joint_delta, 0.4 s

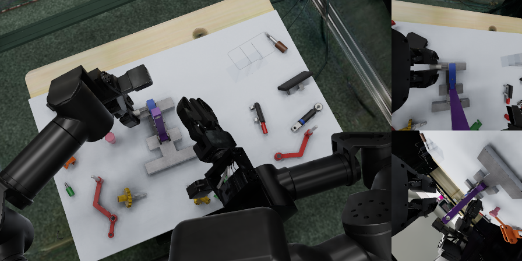R joints -33 -44 80 -134 124 36 80, 431 -79 174, 96 5 -27, 14 76 64, 15. L joints -83 29 -90 -89 24 52 -58, 509 61 43, 0 -27 -96, -100 3 0, 15. Camera 131 40 1046, 25 -12 -96, -39 -92 1

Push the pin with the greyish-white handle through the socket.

R500500500500500500500501 L499483499503500514505485
